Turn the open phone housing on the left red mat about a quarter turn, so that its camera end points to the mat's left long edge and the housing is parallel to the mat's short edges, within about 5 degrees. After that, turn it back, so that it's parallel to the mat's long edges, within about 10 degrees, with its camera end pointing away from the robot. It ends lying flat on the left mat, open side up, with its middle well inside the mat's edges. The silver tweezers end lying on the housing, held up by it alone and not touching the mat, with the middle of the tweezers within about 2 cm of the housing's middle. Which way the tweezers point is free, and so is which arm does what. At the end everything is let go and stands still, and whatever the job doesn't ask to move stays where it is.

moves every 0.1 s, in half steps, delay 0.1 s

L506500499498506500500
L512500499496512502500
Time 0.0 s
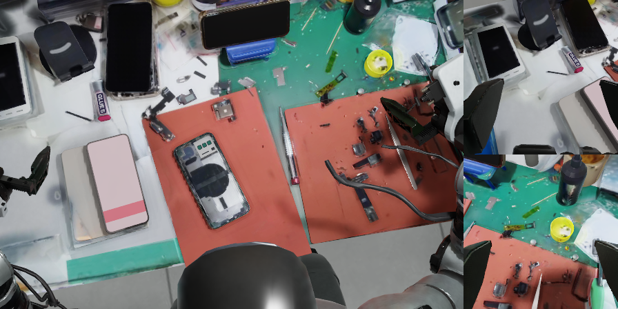C580 R563697308455562564585508552082e578689245 L430694288519557580598499478082e436690223

L524502498494526503500
L536502497492536503500
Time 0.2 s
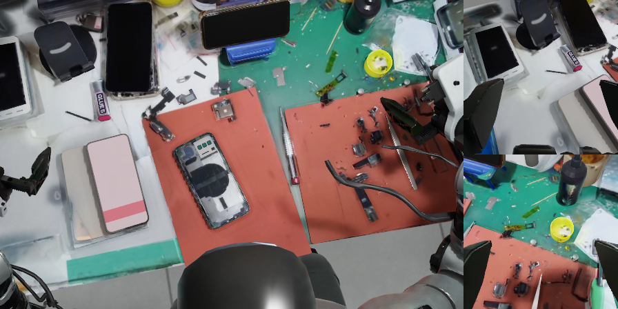C580 R563697308455562564585508552082e578689245 L430694288521558579597499475082e435690223

L543502496490542503500
L545502494489544505500
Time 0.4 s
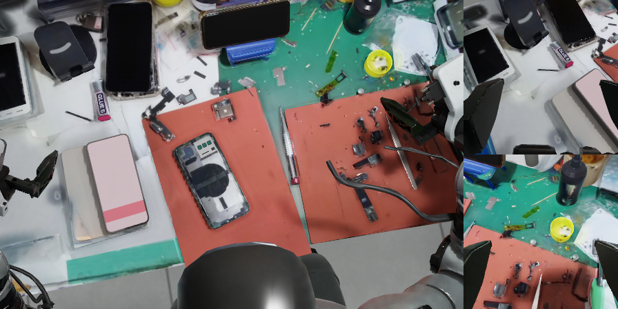C580 R563697308455562564585508552082e578689245 L434694288529561574593500464082e434688222

L545504494489546505500
L545504494489546505500
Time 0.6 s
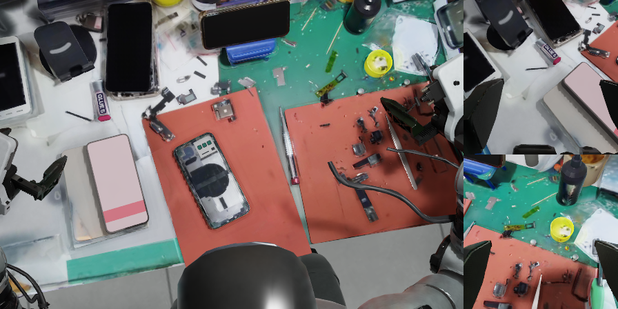C580 R563697308455562564585508552082e578689245 L437695287537564567588500452082e433685222

L545504496491546505500e484460502
L545506494491546507500e486456503
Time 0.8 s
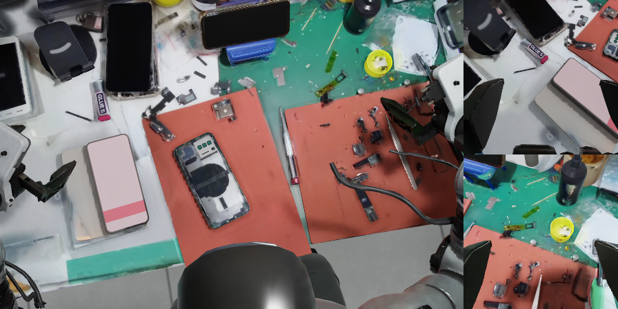C580 R563697308455562564585508552082e578689245 L441695287545567560580500440082e432683223

L545504494491546507500
L547506496491546505500
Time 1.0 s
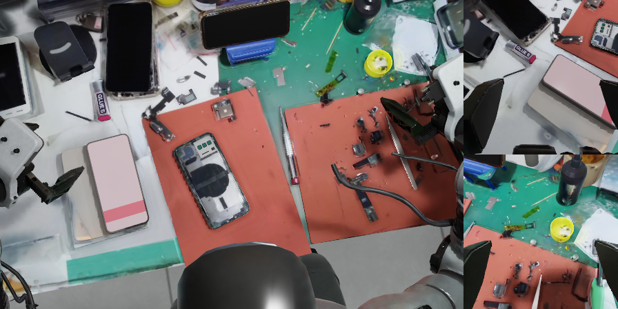C580 R563697308455562564585508552082e578689245 L445696286550570551571500430082e430679223

L545508494493546507500
L541512492493544509500
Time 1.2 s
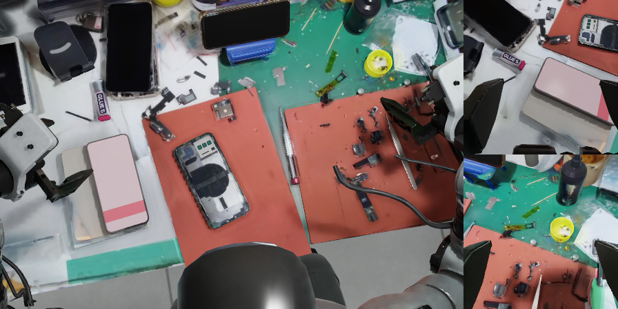C580 R563697308455562564585508552082e578689245 L449696286556572542561500420082e430677225

L539510492493544511500e498468520
L539510494493544511500e498466524
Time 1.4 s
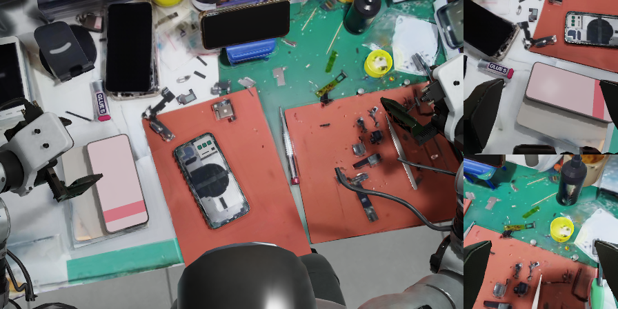C580 R563697308455562564585508552082e578689245 L453697286559574533549500413082e430675227

L541512492493544509500
L543518492493544507500
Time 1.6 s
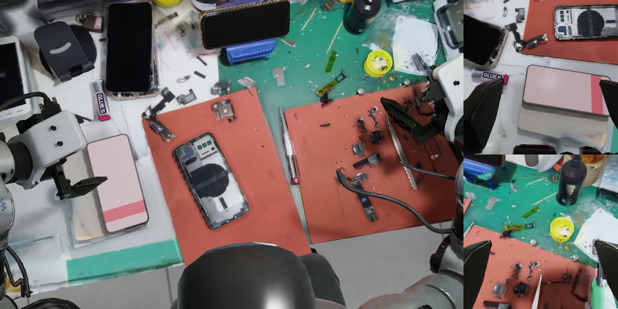C580 R563697308455562564585508552082e578689245 L457697285559577523537500407082e430672230

L539516492495544512500
L535514493499544514500
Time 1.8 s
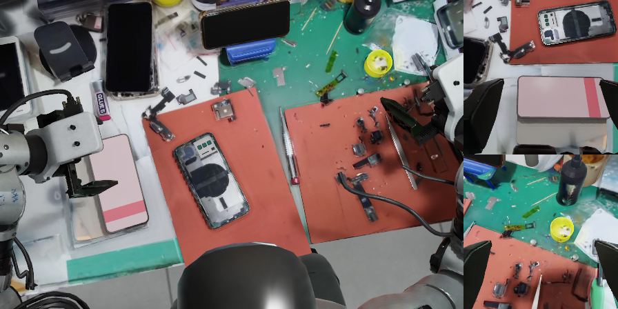C580 R563697308455562564585508552082e578689245 L461698284561578513523499403082e431672233

L535514495499544514500e509484531
L535514495501544512500
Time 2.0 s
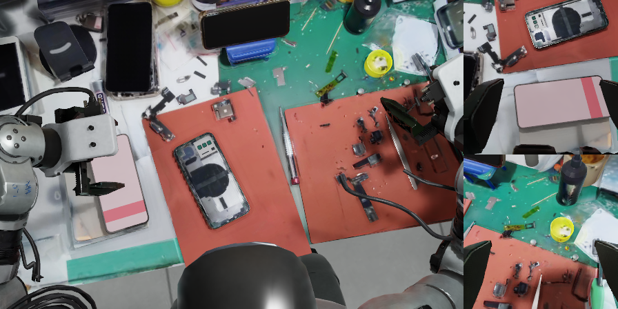C580 R563697308455562564585508552082e578689245 L465699284558581505510499400082e432672236

L537516493499544512500
L541518492499544510500
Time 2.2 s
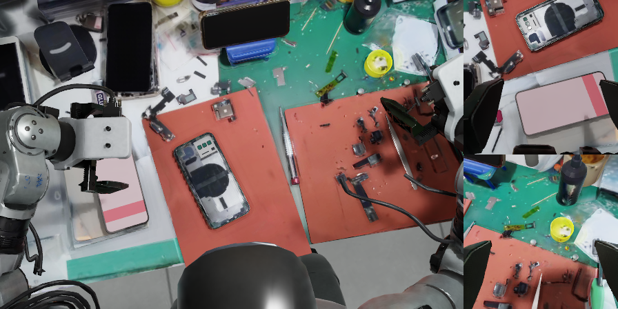C580 R563697308455562564585508552082e578689245 L467701284554584498496500400082e433670239

L541516494501544510500
L539516494501544510500
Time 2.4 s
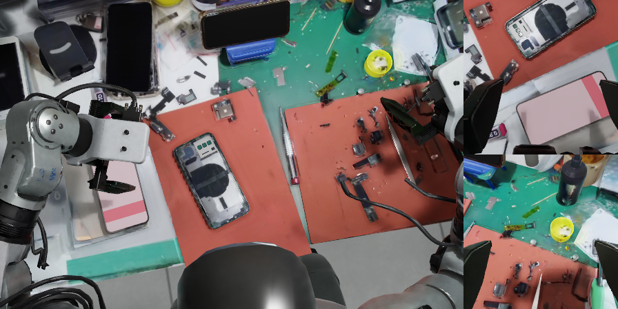C580 R563697308455562564585508552082e578689245 L471702283550586491482500402082e434669242

L539516496503544510500
L539516496505544511500
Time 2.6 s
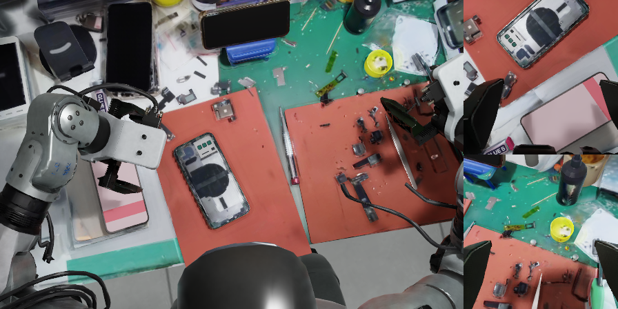C580 R563697308455562564585508552082e578689245 L475704282546587484469499405082e436668245

L536518497507544511500
L536514499509544511500
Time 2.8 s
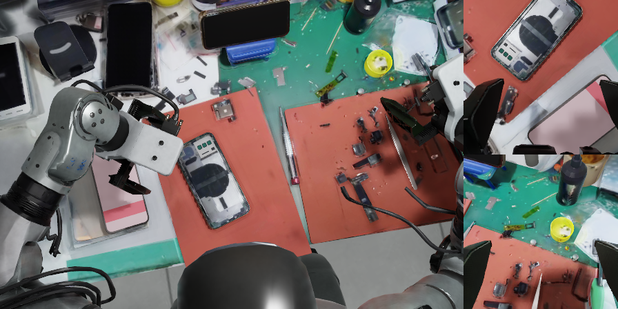C580 R563697308455562564585508552082e578689245 L479706281541589479456499410082e438668248

L536514501509544511500
L538514502509544511500
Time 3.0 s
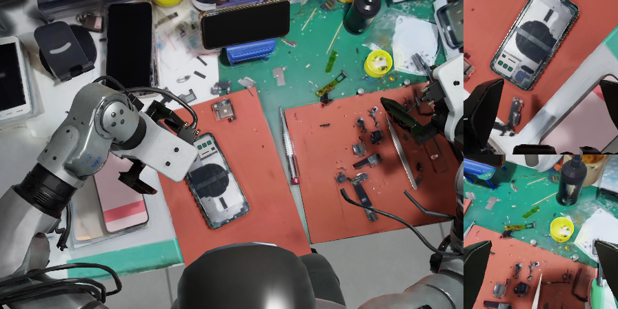C580 R563697308455562564585508552082e578689245 L482707280535590475444499417082e440668251

L536516501509544509500
L534516503511542507500
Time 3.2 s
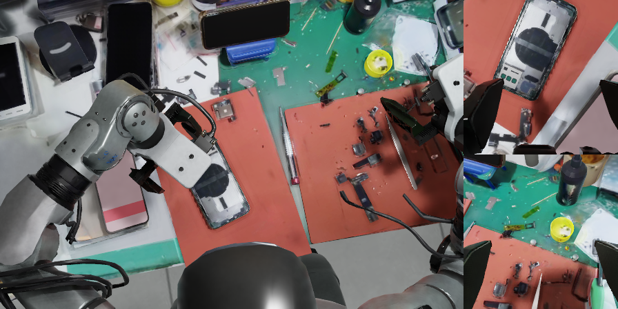C580 R563697308455562564585508552082e578689245 L485709280529592472433499425082e443668254

L522508504510528505500
L520504506510524505500e520476518
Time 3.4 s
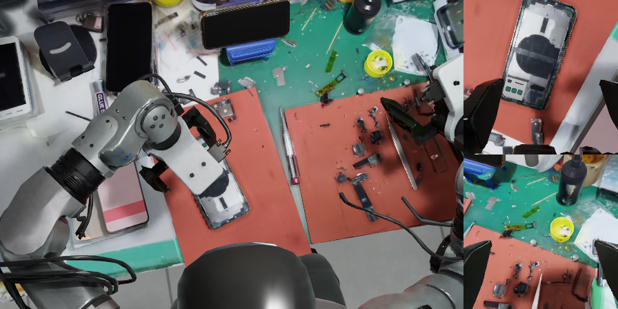C580 R563697308455562564585508552082e578689245 L488711279524593471425498434082e446668257

L522502506510522503500e520472518
L524506502506524503500
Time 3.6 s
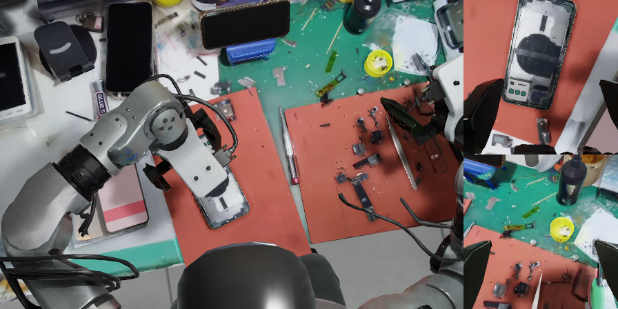C580 R563697308455562564585508552082e578689245 L489712280519594473420498439082e447667258

L520506500502518500500
L518500506506514501500
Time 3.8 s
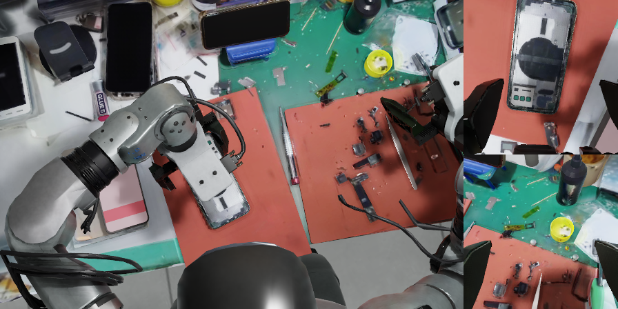C580 R563697308455562564585508552082e578689245 L491713279516595472416498445082e449665259

L515498507508514501500e517476512
L517500508508516501500e519472512
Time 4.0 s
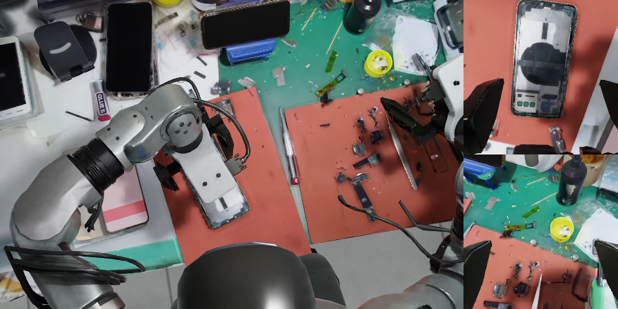C580 R563697308455562564585508552082e578689245 L492714279515595472414498449082e450665260

L512500503504512500500
L514502499502508498500
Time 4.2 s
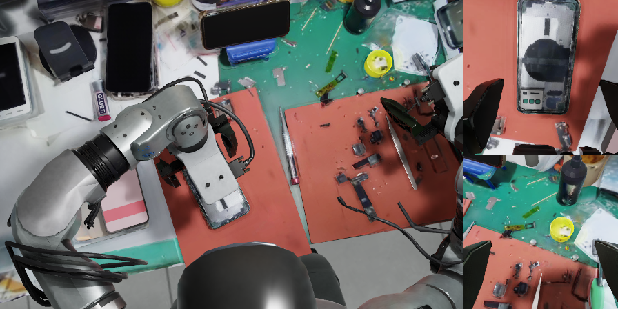C580 R563697308455562564585508552082e578689245 L492714279512596473412498453082e451663261

L514496503504508498500
L512494505504506498500e511482507
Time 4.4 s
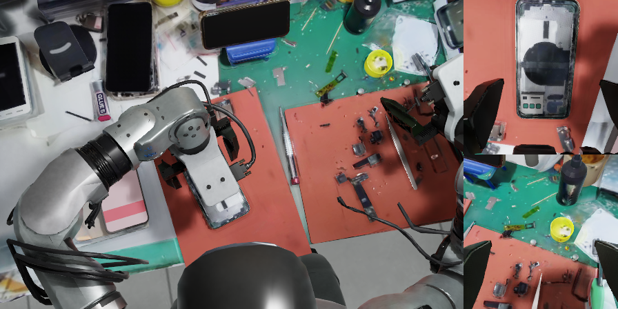C580 R563697308455562564585508552082e578689245 L493715279511595473411498454082e452663261

L509492509e510482505
L505492507
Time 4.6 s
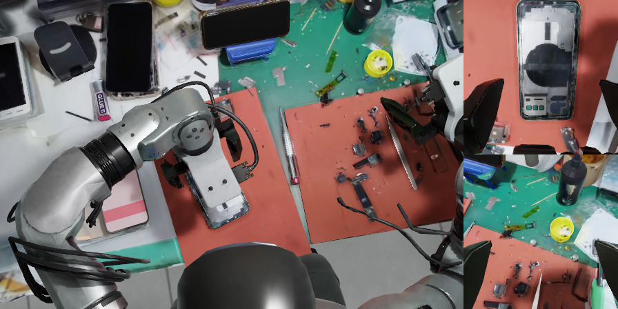C580 R563697308455562564585508552082e578689245 L493715279511596473410498457082e453662262

L506492505
L508490505
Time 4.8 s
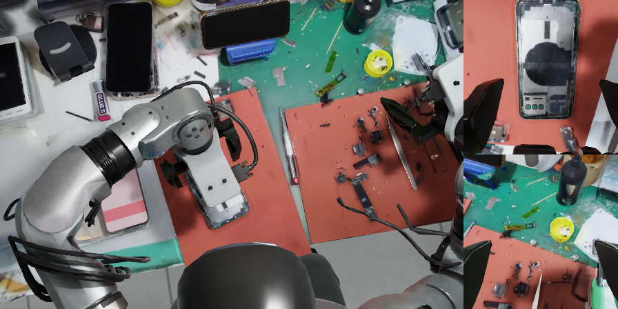C580 R563697308455562564585508552082e578689245 L493716279510596473410497456082e453661262

L508490505
L507490507
L507490507
L507490507
L508490505
L508490505
L507490507
L507490507
L508508499
L511524491502498498500
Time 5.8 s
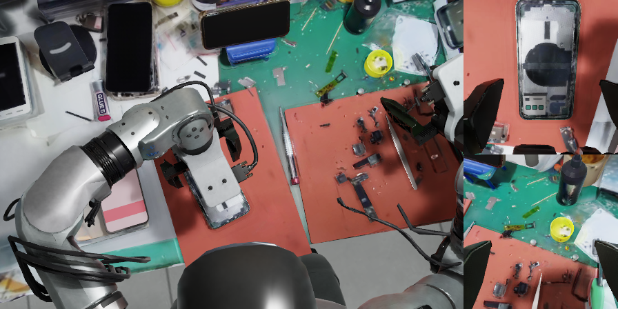C580 R563697308455562564585508552082e578689245 L493716279511596473410498456082e453661262

L509544493
L506550501
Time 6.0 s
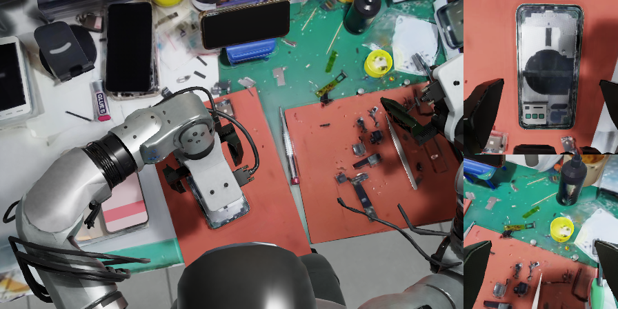C580 R563697308455562564585508552082e578689245 L494719277512595472411498455082e453663262

L505534507
L503522510
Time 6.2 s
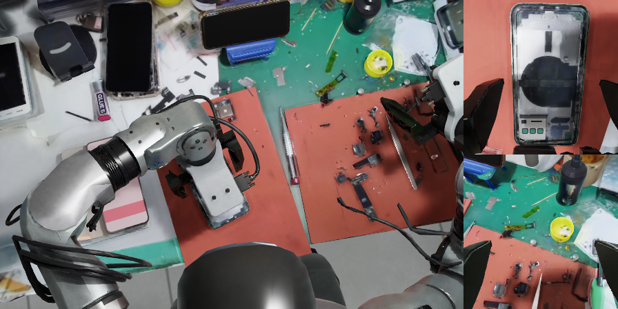C580 R563697308455562564585508552082e578689245 L494724276512595472411498455082e453665262

L505518511
L505516509
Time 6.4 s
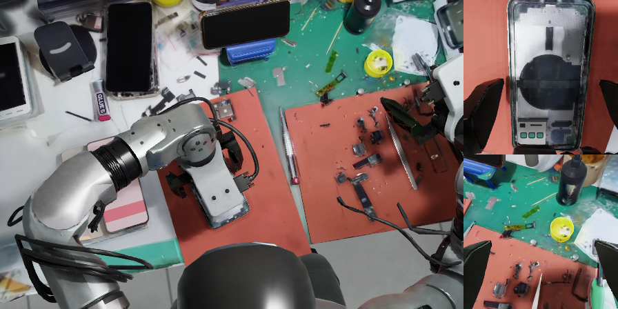C580 R563697308455562564585508552082e578689245 L494726276512595472411498455082e454666262

L505510509
L503502508
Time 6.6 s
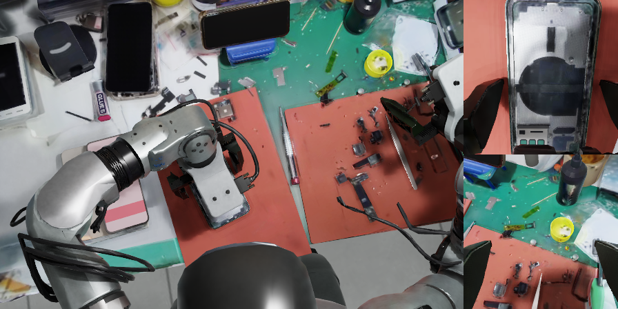C580 R563697308455562564585508552082e578689245 L494728276512595472411498455082e454667262

L503500508e506490503
L503500506502498498478
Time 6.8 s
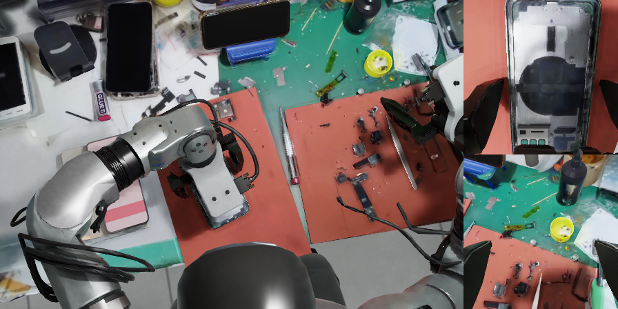C580 R563697308455562564585508552082e578689245 L494728276512595472410499456082e454667262

L504500504502498500478
L502500504502496500488
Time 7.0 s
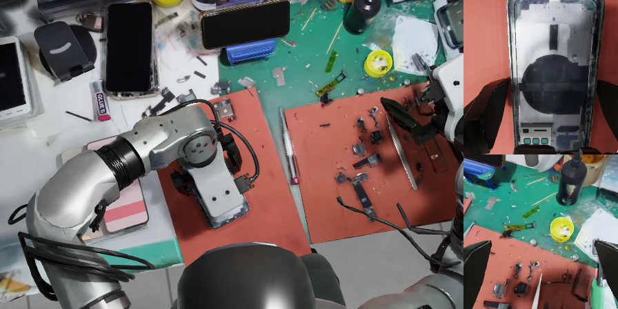C580 R563697308455562564585508552082e578689245 L495728277512596474410500457072e454666262

L500500504502498502491
L499500506500498502491
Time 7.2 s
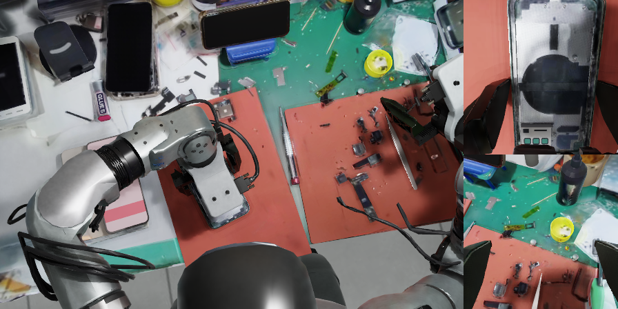C580 R563697308455562564585508552082e578689245 L495728277512596474410500456070e454666262

L499500506500498502491
L502500504
